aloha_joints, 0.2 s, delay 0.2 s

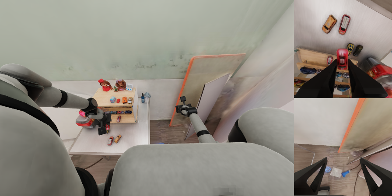R joints 7 15 1 -97 0 41 0, 580 -292 64, 72 -15 -68, 0 -98 22, 89. L joints -74 48 -115 -69 -47 -28 -14, 383 357 115, 4 3 -100, -29 96 1, 29. Torso joints 650. Base. Camera 67 61 693, 72 -1 -69, -2 -100 0
[-1.283, 0.837, -2.001, -1.210, -0.823, -0.490, -0.237, 0.32, 0.117, 0.260, 0.017, -1.700, 0.005, 0.710, 0.008, 0.99, 0.650, 0.000, 0.000, 0.000]

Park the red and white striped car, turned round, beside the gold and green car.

[-1.064, 0.624, -1.972, -0.915, -1.152, -0.492, 0.004, 0.26, 0.117, 0.260, 0.017, -1.700, 0.005, 0.710, 0.008, 0.99, 0.650, 0.000, 0.000, 0.000]
